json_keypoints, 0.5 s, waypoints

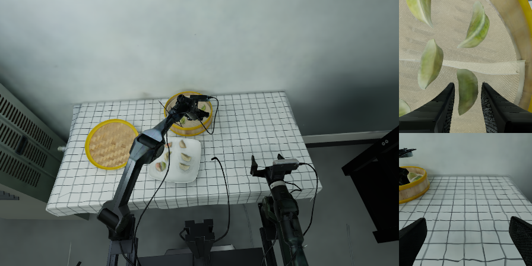R 179 -295 158, 96 -2 -27, -2 -100 1, 99. L 491 -40 49, 33 -23 -91, -27 -95 14, 30. Camera -176 -9 916, 55 -3 -83, -8 -100 -2
{"right": {"points": [63.7, -291.6, 190.2, 180.4, -234.8, 157.0, 177.9, -354.2, 158.7]}, "left": {"points": [450.9, -12.5, 158.4, 484.1, -63.8, 52.1, 497.5, -16.4, 45.1]}}

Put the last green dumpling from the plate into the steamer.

{"right": {"points": [63.7, -291.6, 190.3, 180.5, -234.8, 157.1, 178.0, -354.2, 158.9]}, "left": {"points": [425.5, 3.7, 234.4, 459.1, -45.3, 127.2, 469.4, 2.5, 120.0]}}
